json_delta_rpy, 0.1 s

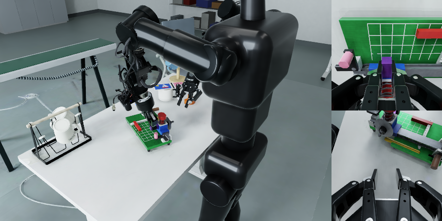R 303 -111 94, -3 69 -73, 100 3 -2, 40. L 322 97 77, -10 -24 -97, 90 -44 1, 16. Camera -257 801 704, 50 -69 -52, -81 -59 0

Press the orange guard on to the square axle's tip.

{"right": {"position": {"x": 2.3, "y": -8.3, "z": 0.7}, "rotation": {"roll": -2.5, "pitch": -1.6, "yaw": 2.7}}, "left": {"grip": 0.00}}
